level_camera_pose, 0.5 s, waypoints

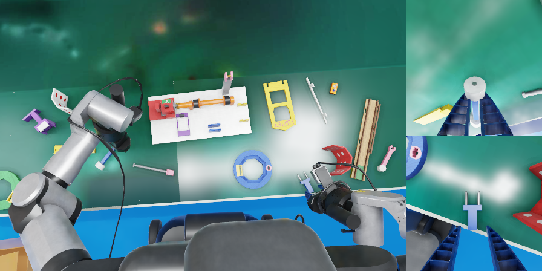R 363 1031 -26, -9 97 21, 90 -1 43, 43. L -294 1053 129, -15 97 -20, 80 0 -60, 12. Camera 1071, 0 99 15, 100 0 0
R591758243491597521590499543043 L426763282485597480580500440012

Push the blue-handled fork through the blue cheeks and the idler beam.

R590764242490597523591500542026 L426763282484597480580501440000
